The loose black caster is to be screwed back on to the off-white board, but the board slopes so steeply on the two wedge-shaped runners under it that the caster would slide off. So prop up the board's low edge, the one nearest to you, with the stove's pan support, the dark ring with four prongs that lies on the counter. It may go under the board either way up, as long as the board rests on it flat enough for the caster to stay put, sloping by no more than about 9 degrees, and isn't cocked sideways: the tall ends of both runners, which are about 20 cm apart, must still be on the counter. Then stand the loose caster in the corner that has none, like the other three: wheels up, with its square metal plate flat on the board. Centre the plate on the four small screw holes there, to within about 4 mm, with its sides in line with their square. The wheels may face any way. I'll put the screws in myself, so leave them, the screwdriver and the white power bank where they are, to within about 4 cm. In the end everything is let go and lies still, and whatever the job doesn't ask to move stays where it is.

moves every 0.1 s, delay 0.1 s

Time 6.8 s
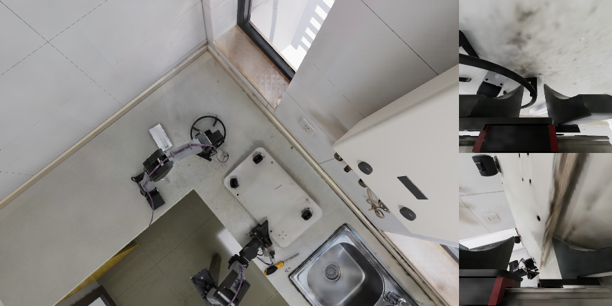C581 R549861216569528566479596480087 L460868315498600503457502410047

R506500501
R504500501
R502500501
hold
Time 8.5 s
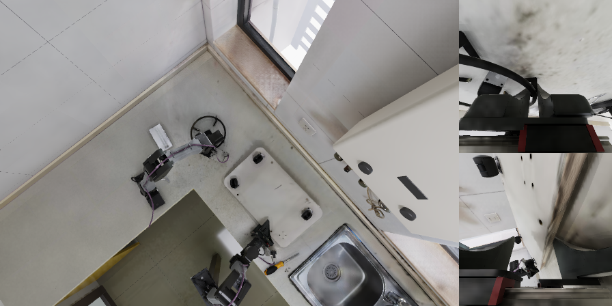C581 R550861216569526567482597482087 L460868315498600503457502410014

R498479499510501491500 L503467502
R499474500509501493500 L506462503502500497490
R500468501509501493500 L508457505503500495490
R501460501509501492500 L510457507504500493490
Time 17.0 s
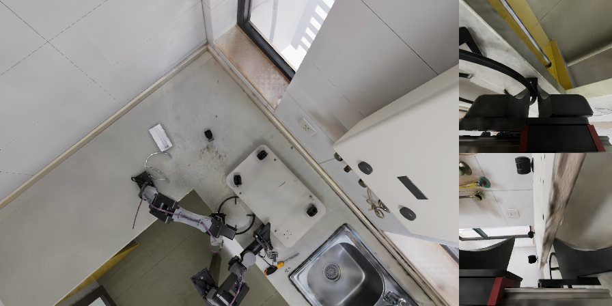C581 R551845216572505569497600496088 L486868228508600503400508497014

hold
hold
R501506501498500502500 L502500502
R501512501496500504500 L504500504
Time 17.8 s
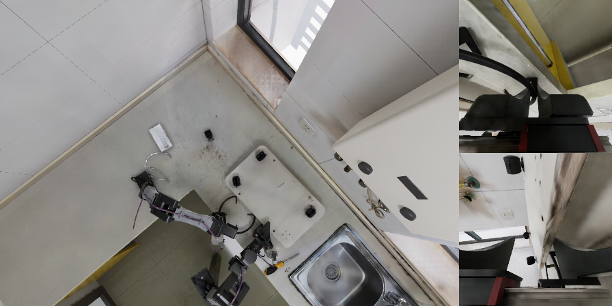C581 R551850217571512569492599491088 L487869229508600502400508497014

R504512500496501504500 L500502500501501500529
R503513500496501505500 L499503500501501501523
R502513500496501504500 L493507501
R500516498495501504500 L492507501500500503500
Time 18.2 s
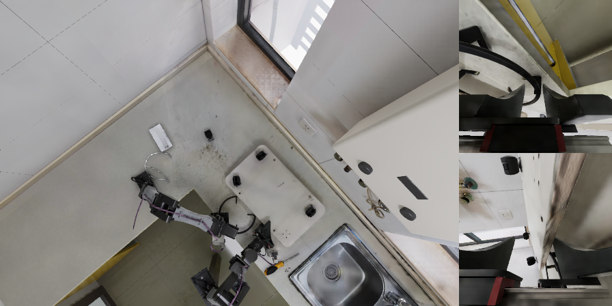C581 R552850218571514569490599491088 L489867229511599502401511498042

R500519498494501505500 L493507501500500503500
R501522498493501506500 L493507501500500503500
R500523497492501506500 L493507501500500503500
R499523496492501505500 L493507501
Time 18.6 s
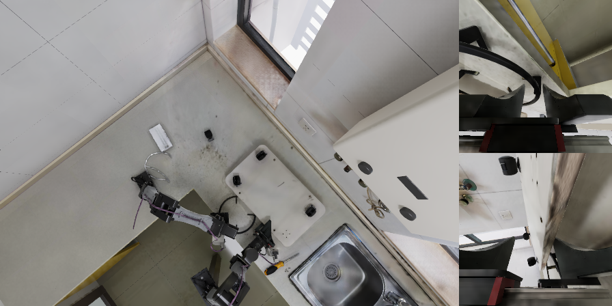C581 R552851218571515569488599491088 L488867229510599503401510498042

R498522494492501504500 L495505500
R498522494492501504500 L497503499
R497522494492501504500 L499502499
R497522494492501504500
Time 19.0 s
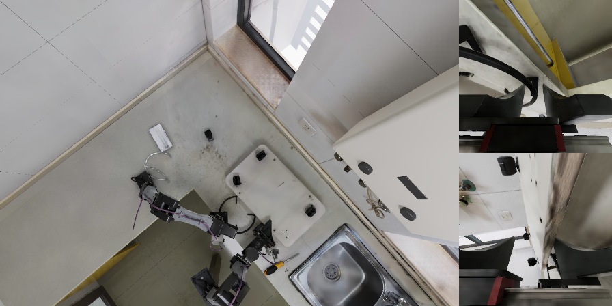C581 R553851219571516569487599491088 L487869229509600503400509498042

R497521493492501503500
R497521492492501502500
R497518493493500502500
R496516493494500501500
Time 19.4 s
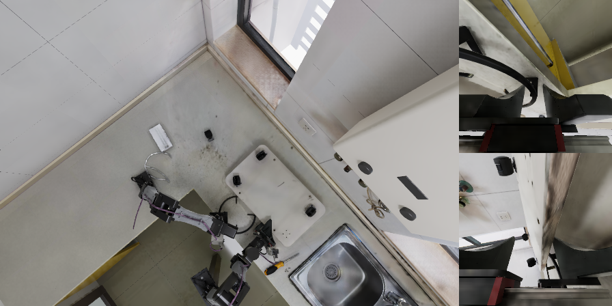C581 R553852219570518569485598489088 L487869229508600502400508498042

R496514494495500501500
R496512495496500501500
R497509496
R499507497
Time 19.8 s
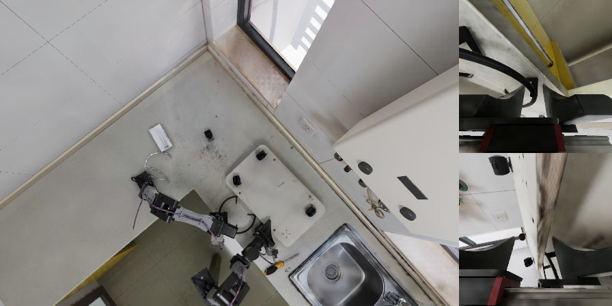C581 R552854218570521568485598486088 L487869229508600502400508498042

R500505498
R500504499
R500503500
hold
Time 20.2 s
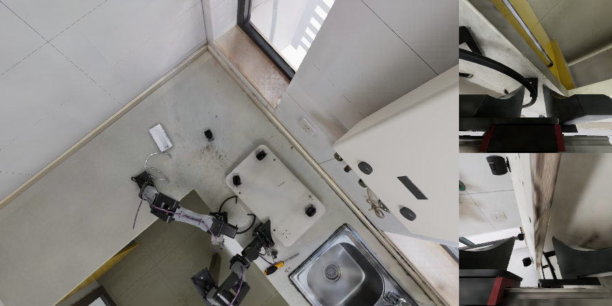C581 R551855218570522568484598485088 L487869229508600502400508498042

hold
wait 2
R494499493500500501500 L500488500500498502500
R487500487499500502500 L500476500501497503500
R482497481499499502500 L503462499500494503500
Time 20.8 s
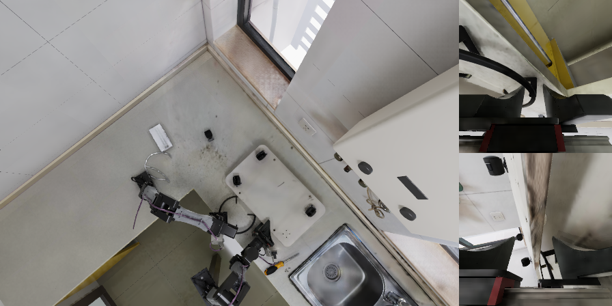C581 R550858216570525567482597482088 L485868230505600504400505498042

R483486481501499501500 L509452498498490501500
R488483486 L510458499497490499500
R493484480500499500500 L506470506497484497500
R497486471498499501500 L498479513498478498500
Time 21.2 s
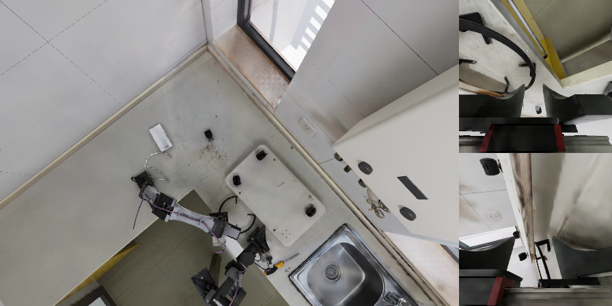C581 R545859209569530566479595479088 L486856230501600504400501491042

R503484468494499496500 L493481519499473498505
R507482473490497490500 L492478520499471496505
R508487479486496487500 L489476521499470495505
R509488481484495485500 L487473522499470494500
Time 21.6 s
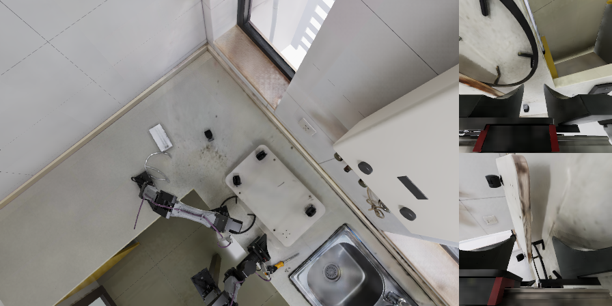C581 R546857197571536561479593470087 L483855236498600505405499468047

R510490482483495485500 L488472523499470493500
R511490481483495484500 L488473523500470493500
R511489484485496485500 L488475523500470494505
R510489485486496486500 L488476523500470494505
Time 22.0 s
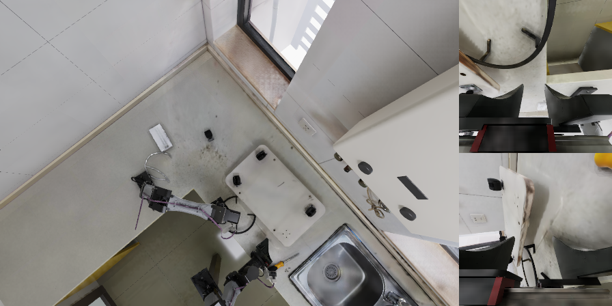C581 R550856190574538555490588453087 L479851242498600505418501443049

R506490491490496490500 L489477524501470494505
R504489497495497492500 L489477524501470494500
R502489501499497495500 L490478525501470494500
R502489502501498496500 L489479526501470494500
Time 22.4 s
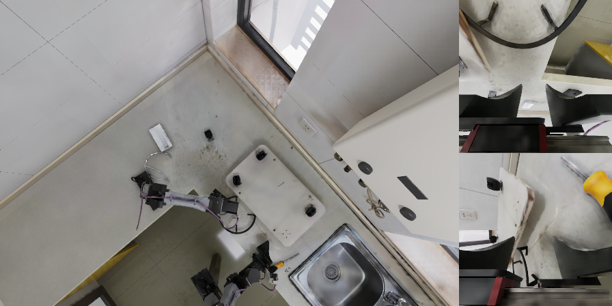C581 R551856187576539553498582443087 L476849249498600504438502422055

R502489502502498497500 L490479527501470494500
R502489502502498497500 L490480526501470494500
R501489503502499497500 L491481527501471494506
R501492503 L492483527501471495506
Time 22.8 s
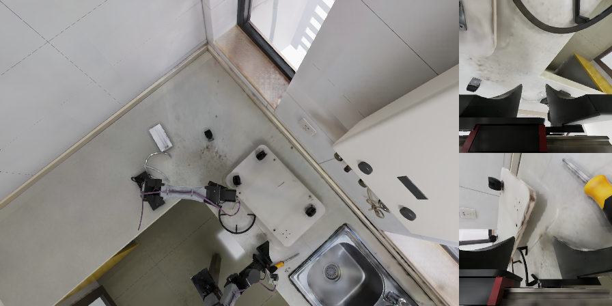C581 R552855187576537553500582443087 L473846257498600504463503407056

R501495502 L493484528501471495505
R500497502 L493485528501471495500
R501497502 L493486528501471495500
R501497502 L494486528501471495500
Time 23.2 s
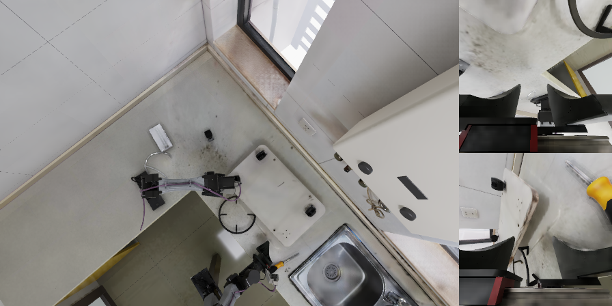C581 R552854187576536554501582443087 L472846266498600503491503400062

R501498501 L495487529501471495500
R501498501 L496488529501471495500
R501498501 L497488529501471494505
L498489529500472494505
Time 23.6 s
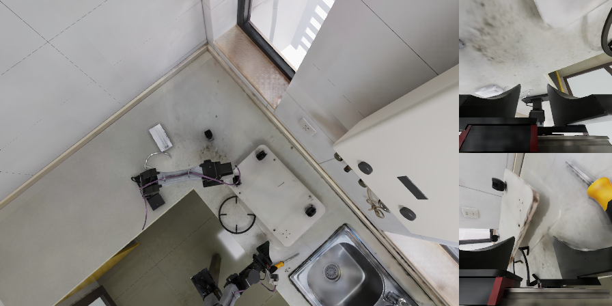C581 R552854187576536554501583444087 L470846276498600503520503402063

L499490528500472495500
L499490528500472495500
L502491528499472495500
L504492530499471495500
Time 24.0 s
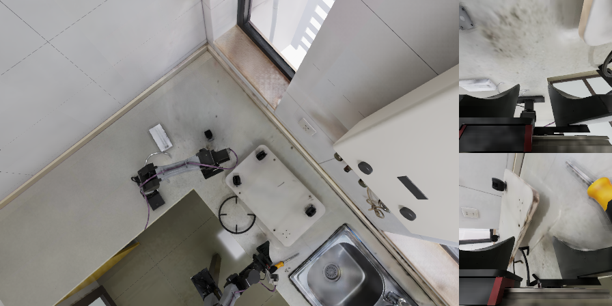C581 R552854187576536554501583444087 L469846285498600501547502412066

L506493531499471496500
L507495531499472496500
L506496530498472497505
L506495530498472497505
